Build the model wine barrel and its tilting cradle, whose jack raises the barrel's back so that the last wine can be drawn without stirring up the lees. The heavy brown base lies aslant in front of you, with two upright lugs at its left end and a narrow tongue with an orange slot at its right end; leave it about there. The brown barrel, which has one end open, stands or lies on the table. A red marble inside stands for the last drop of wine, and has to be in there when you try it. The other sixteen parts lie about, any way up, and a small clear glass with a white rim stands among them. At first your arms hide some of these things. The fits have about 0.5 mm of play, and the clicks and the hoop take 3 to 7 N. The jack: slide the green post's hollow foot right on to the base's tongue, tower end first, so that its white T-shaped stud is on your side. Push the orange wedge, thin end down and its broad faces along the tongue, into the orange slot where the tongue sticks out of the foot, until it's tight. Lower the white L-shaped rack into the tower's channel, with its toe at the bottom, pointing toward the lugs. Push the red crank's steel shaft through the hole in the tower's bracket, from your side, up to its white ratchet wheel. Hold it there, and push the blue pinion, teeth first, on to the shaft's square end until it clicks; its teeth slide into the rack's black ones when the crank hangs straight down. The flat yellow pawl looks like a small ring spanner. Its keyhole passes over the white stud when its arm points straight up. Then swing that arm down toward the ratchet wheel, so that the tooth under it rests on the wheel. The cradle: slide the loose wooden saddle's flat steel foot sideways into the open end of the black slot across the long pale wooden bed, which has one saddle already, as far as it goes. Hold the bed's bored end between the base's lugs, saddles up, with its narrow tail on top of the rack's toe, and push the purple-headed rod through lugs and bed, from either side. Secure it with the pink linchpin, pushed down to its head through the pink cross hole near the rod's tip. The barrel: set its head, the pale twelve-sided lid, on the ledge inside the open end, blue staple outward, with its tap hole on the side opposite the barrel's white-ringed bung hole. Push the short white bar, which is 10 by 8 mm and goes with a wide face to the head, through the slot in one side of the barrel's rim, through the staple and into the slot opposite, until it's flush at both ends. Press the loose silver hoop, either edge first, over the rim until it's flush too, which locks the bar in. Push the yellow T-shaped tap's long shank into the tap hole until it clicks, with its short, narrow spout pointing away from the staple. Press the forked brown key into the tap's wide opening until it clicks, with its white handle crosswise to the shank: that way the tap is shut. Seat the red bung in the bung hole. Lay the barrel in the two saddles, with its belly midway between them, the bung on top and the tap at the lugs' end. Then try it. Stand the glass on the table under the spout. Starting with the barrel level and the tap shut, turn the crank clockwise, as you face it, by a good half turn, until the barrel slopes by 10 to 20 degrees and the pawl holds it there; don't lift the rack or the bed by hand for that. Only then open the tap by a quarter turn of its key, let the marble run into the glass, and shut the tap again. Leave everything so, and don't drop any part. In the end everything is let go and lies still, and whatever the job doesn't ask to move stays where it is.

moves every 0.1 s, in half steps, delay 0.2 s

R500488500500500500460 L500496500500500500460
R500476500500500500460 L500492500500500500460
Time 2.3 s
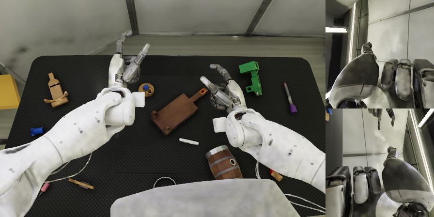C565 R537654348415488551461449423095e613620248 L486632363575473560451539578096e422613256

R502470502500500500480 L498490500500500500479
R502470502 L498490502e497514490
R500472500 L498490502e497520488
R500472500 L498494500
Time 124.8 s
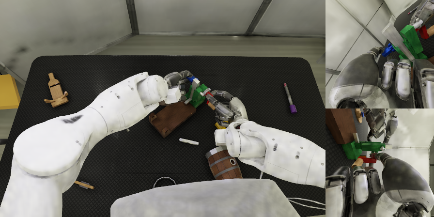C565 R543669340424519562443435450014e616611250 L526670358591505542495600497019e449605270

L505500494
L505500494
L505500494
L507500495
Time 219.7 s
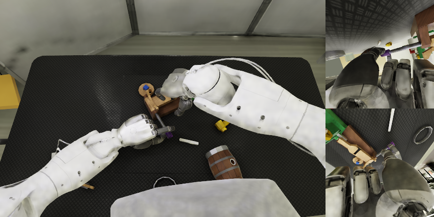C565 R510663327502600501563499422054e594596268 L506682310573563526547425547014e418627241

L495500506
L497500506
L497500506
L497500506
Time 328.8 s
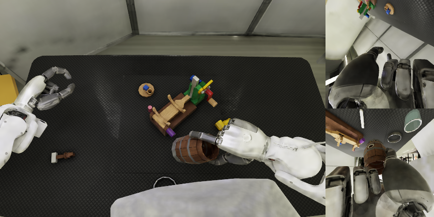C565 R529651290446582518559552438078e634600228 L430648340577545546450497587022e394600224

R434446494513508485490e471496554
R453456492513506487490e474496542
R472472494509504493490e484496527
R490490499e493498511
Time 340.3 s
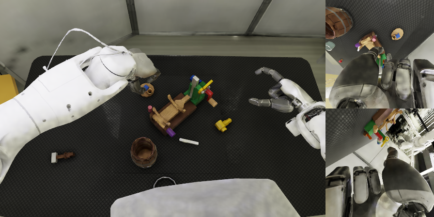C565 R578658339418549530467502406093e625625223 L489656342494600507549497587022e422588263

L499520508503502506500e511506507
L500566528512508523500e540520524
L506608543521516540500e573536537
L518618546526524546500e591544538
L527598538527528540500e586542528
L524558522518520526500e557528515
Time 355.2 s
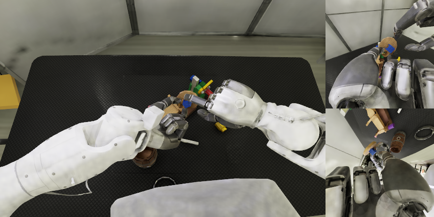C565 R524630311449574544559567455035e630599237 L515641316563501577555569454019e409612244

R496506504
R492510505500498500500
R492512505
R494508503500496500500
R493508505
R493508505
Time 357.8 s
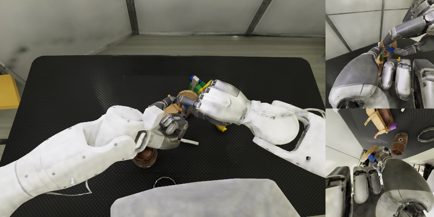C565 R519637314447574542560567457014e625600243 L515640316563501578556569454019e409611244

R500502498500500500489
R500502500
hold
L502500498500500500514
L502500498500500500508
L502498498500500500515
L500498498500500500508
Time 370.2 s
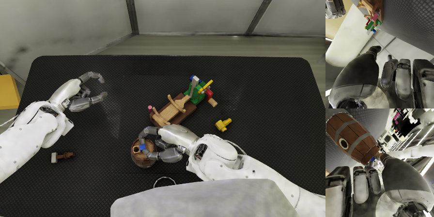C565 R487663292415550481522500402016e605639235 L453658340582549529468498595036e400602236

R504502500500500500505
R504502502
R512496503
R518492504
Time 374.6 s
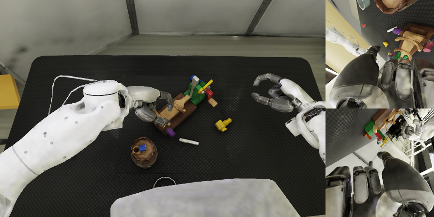C565 R578658339418549529468502405030e624628223 L506656314553580470518524595036e412612247

L507492493505506512500e510506505
Le504502502
hold
hold
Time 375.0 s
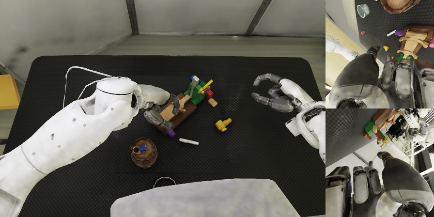C565 R578658339418549529468502405030e624628223 L508653311540587471522522595036e415614249

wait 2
L504508500502500502500e504504500
L512528497505502508500e516516503
L523554492507504517500e530532507
L535572489510506523500e543544508
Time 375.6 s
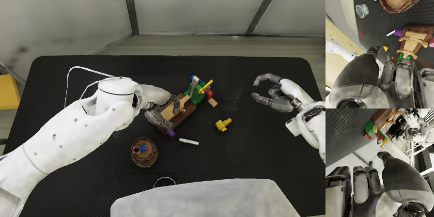C565 R578658339418549529468502405030e624628223 L509654312539588471521522595036e415614249

L546580484514506525500e556554505
L552580480516506525500e562560497
L556574479518506526500e569560492
L556562477518506524500e569556488
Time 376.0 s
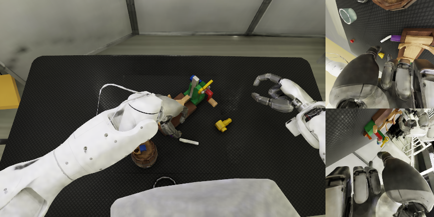C565 R578658339418549529468502405030e624628223 L516670310521596480521516596036e426624250

L556546477518504520500e564550484
L550532480517502516500e556540483
L540520483513502511500e544530484
L523512490508502505500e525518488
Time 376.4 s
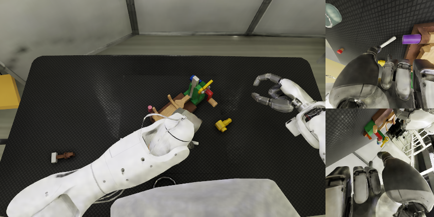C565 R578658339418549529468502405030e624628223 L527682306504600494522505597036e439635248

L508504495e508506495
hold
hold
hold
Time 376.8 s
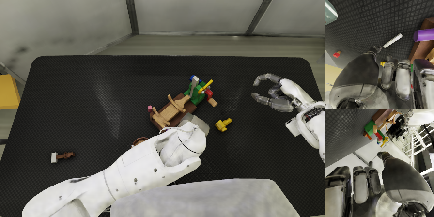C565 R578658339418549529468502405030e624628223 L531684304500600499523501597036e444639246

hold
L502512500500498500488
L504524500500498502488
L504528498500500502494
L504526500
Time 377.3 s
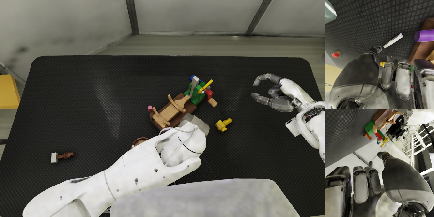C565 R578658339418549529468502405030e624628223 L531685305500600498522501597033e444639246

L502516500e509512487
L502514498e509514485
L502518496
L502514500500498500494
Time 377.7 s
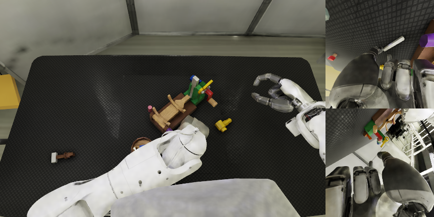C565 R578658339418549529468502405030e624628223 L532690305499600499522502597026e446640244

L502510500500498500494
L504506500500500500491
L504506498500500500494
L504504500502500500493
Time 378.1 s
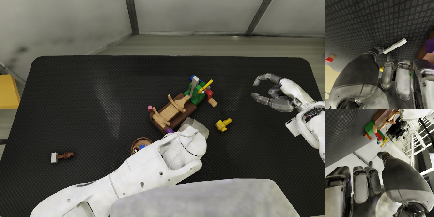C565 R578658339418549529468502405030e624628223 L532692304500600498521502598020e447641243

L504504500502500500495
L502502498500500500491
L500502498500500500495
L500502498500500500495
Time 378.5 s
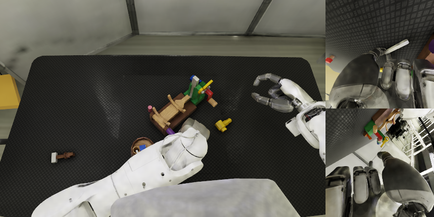C565 R578658339418549529468502405030e624628223 L533693304500600499522501598007e448641243

L500500498500500500495
L500490498
L498482500
L498468502
L500456502
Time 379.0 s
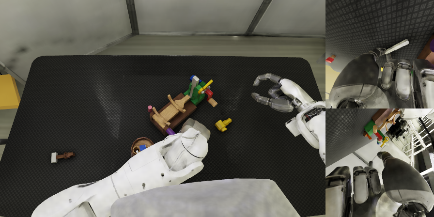C565 R578658339418549529468502405030e624628223 L533692304500600499522501598007e448641243

L500472502
L500492500
hold
hold
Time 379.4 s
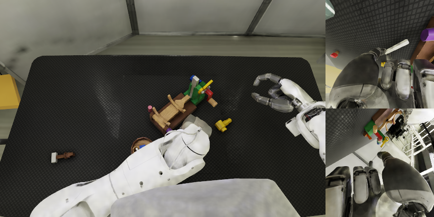C565 R578658339418549529468502405030e624628223 L533686304500600499522501598007e447641244

hold
L498494502502504500495e493494505
L497474508508514499495e476480518
L495450512514526497495e455460532
L487432507518536498495e434438542
L474424494520546498495e418416543
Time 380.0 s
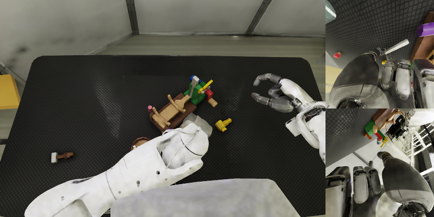C565 R578658339418549529468502405030e624628223 L533684304500600501526499596007e445639245

L458426478518552502495e407398534
L439432459513554507495e404386520
L425440437507554511495e403380502
L414446422501550512495e407380480
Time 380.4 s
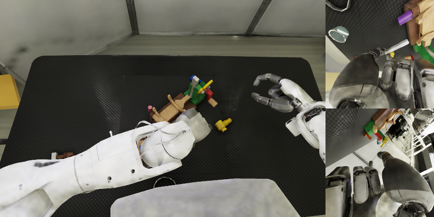C565 R578658339418549529468502405030e624628223 L529668302504599514557486581007e429622254

L409450412495544512495e415390460
L414456408491538509495e426406445
L427460411490532505495e439424438
L445464421492526501495e453444442
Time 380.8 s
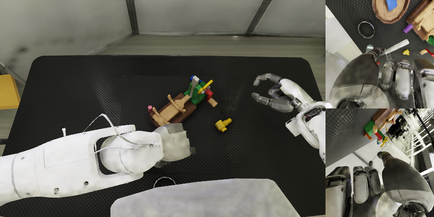C565 R578658339418549529468502405030e624628223 L510656282502599512586493551007e408596249

L461472438494520501495e468464451
L477484464496510500495e483482470
L491494487e493492487
hold
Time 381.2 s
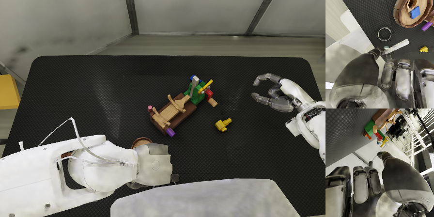C565 R578658339418549529468502405030e624628223 L500650268501600506593497536007e399585239

hold
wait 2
L496522502498502500495e502504504
L484570505496508500495e505512508
L468608497492514499495e507516511
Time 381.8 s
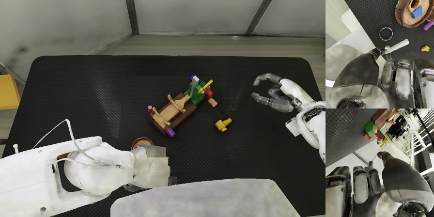C565 R578658339418549529468502405030e624628223 L499650266502600505594496535007e398585237

L469592489492512501495e505514507
L485540493498506502495e502506502
L496508498
hold
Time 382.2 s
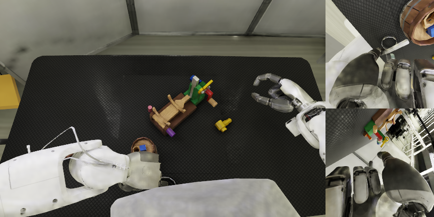C565 R578658339418549529468502405030e624628223 L494666266502600501596498528007e399587239

hold
hold
R500500500500500500540
R500500500500500500540
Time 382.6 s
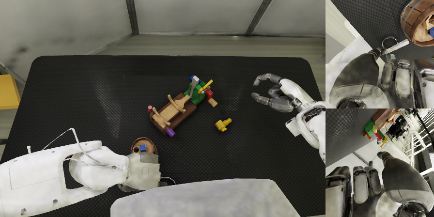C565 R578658339418549529468502405030e624628223 L493667266502600501596498527007e399587239

R500500500500500500540
R500500500500500500527
R500500500500500500516
R500500500500500500505
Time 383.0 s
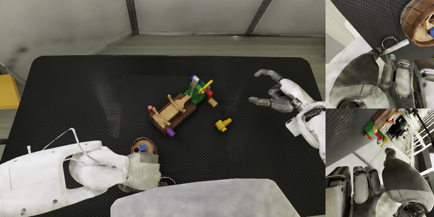C565 R578658339418549529468502405084e624628223 L493667266502600501596498527007e399587239

hold
hold
R473500492498494500500e498500502
R403500465496480498500e496504504
R326498426496464498500e491508507
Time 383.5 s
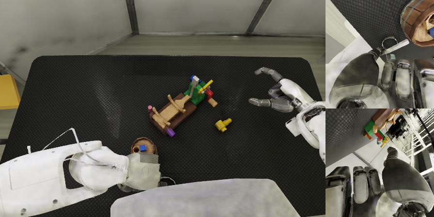C565 R577658338418549528468502405093e623628223 L493667266502600501596498527007e399587239

R287492391496452498500e487510509
R295484370496452500500e487512509
R334480373496460500500e489510507
R399486413498474500500e493506505
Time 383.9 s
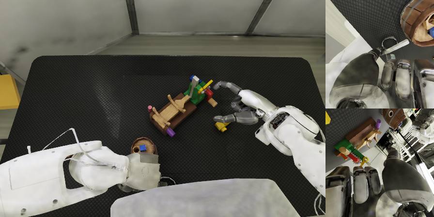C565 R545657324414551507491500400093e622630224 L493667266502600501596498527007e399587239

R463494467500490500500e498502504
R495498493
hold
hold
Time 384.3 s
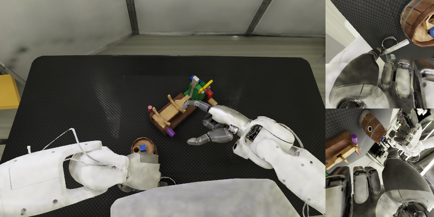C565 R522655305415551489511498401093e620631225 L493667266502600501596498527007e399587239

hold
R471532491500496500500e480520504
R403598463500490502500e435560510
R342636424502480504500e401584507
R359602419504480504500e411566502
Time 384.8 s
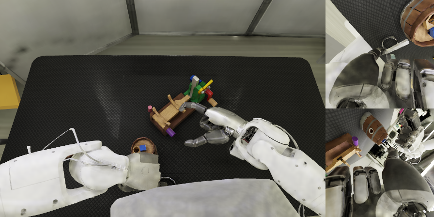C565 R517661304415551488513498401093e617634225 L493667266502600501596498527007e399587239

R433538458502492502500e460528498
R487504493
hold
hold
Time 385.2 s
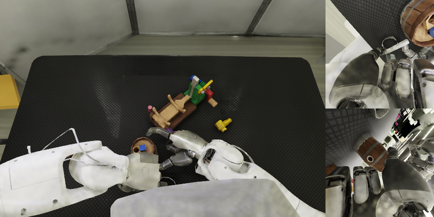C565 R496677292416550481522500403093e604645226 L493667266502600501596498527007e399587239

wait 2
R494504497
R486508497
R484508497
R490504497
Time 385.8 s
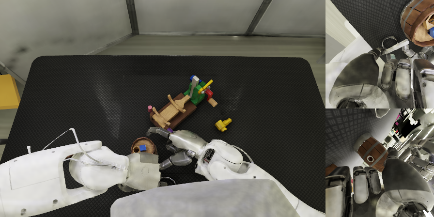C565 R495678292416550481522500402093e603645226 L493667266502600501596498527007e399587239

R492504497
R490506497
R490506497
R492506497500498502500
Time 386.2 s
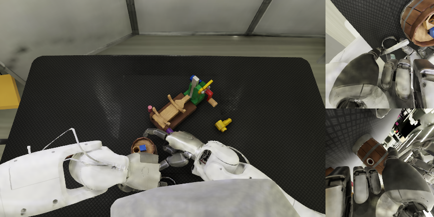C565 R493679292416550481522500402093e601646226 L493667266502600501596498527007e399587239

R492506497
R492502499
R492502499
R492504497
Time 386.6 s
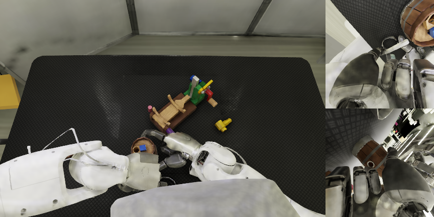C565 R491680291416550480523500403093e600647227 L493667266502600501596498527007e399587239

R492504497
R494504497
R494504497
R494504499
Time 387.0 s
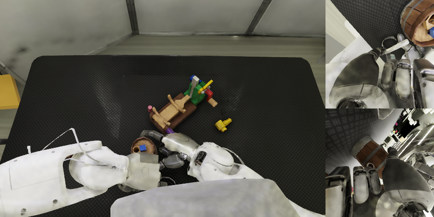C565 R490681291416550480523500403093e599647227 L493667266502600501596498527007e399587239

R494502499
R496500500500500500494
R498498500500500500494
R498496500500500500490
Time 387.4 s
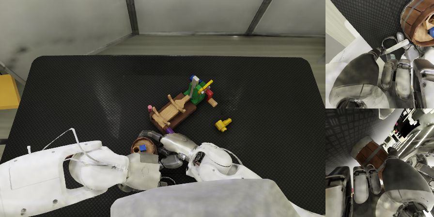C565 R489681291415550480523500403093e598647227 L493667266502600501596498527007e399587239

R500496500500500500493
R500496500500500500460
R500498498500500500460
R500498498500500500460
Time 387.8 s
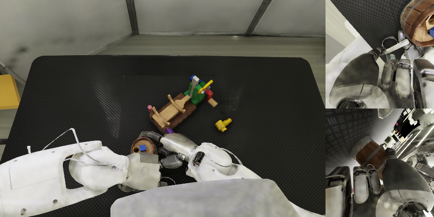C565 R489681291416550480523500403083e598647227 L493667266502600501596498527007e399587239

R500498500500500500460
hold
hold
L502500502
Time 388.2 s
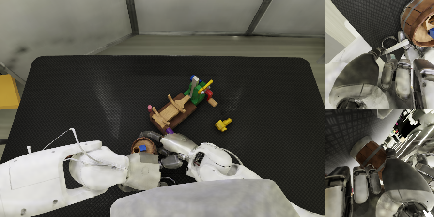C565 R489681291416550480523500403082e598647227 L493667266502600501596498527007e399587239

L501498506
L501498508
L499500508
L499500506e507482513
L499500506e509478513
L499498506
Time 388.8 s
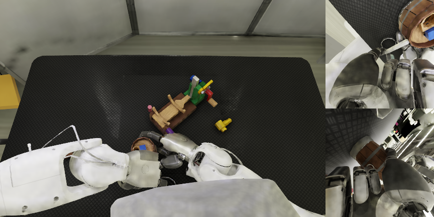C565 R489681291416550480523500403082e598647227 L493667267502600501596498527007e399587239

L497500506
L497500508
L497500510
L497500508e507486511
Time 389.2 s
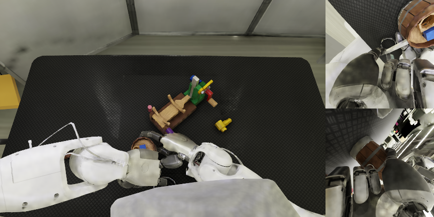C565 R489681291416550480522500403082e598647227 L493667268502600501596498527007e400584241

L497500510e509482513
L497500512
L499500508
L499500506
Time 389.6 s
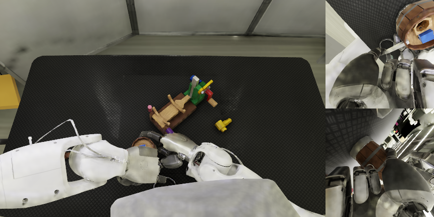C565 R489681291416550480523500403082e598647227 L492667270502600501596498527007e401582242

L499500506
L499500508
L499500508e509484511
L499500508e509482511
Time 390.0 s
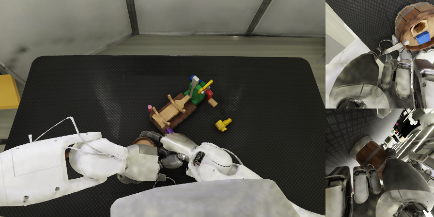C565 R489681291416550480522500403082e598647227 L492667271502600501596498527007e402581243

L497500510
L497500508
L499500506
L499500506
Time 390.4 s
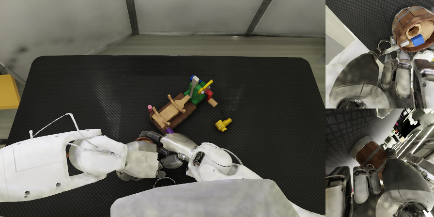C565 R489681291416550480523500403082e598647227 L492667273502600501596498527007e403579244

L497500508
L497500508e509486511
L499500506e511484511
L499500508
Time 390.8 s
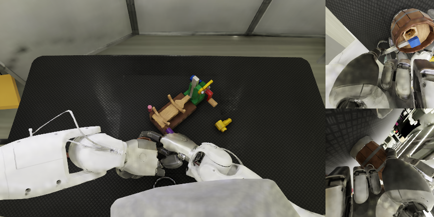C565 R489681291416550480523500403082e598647227 L492667274502600501596498527007e403579245

L499500508
L497500510
L497500510
L497500510
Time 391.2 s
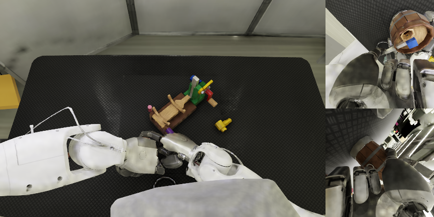C565 R489681291416550480522500403082e598647227 L491667275502600501596498527007e404577246

L497502510e509488509
L497502510e509486509
L497500512
L497500512
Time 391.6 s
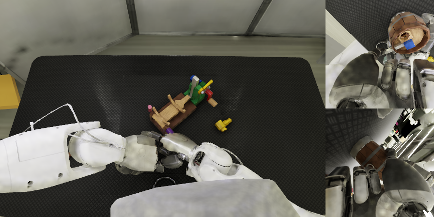C565 R489681291416550481522500403082e598647227 L491667277502600501596497527007e405576247

L497500508
L497500506
L497502508
L499502508
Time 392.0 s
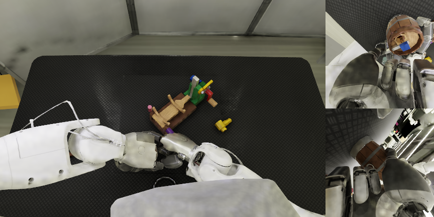C565 R489681291416550480522500403082e598647227 L491667279502600501596498527007e406575248

L497500508
L497500508e509488509
L498502504e509488507
L500502504
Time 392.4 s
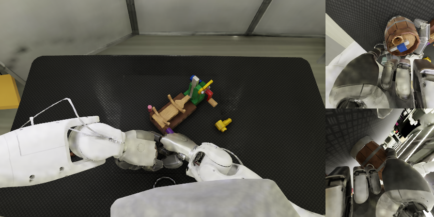C565 R489681291416550480522500403082e598647227 L490667280502600501596498527007e406575248

hold
hold
hold
L498500502498498502514
